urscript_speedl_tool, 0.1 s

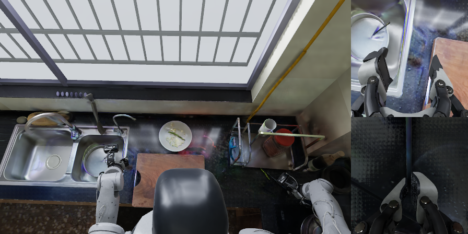R 633 1311 170, -11 99 13, 71 -1 71, 5. L -306 1176 324, -8 76 64, 99 0 12, 59. Camera 1516, -1 90 44, 100 1 0

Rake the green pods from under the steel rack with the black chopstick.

speedl(in_tool([0.024, -0.047, 0.000, 0.08, -0.03, -0.41]), a=5) # right
rq_move(254) # right
speedl(in_tool([0.000, 0.000, 0.000, 0.00, 0.00, 0.00]), a=5) # left
rq_move(128) # left
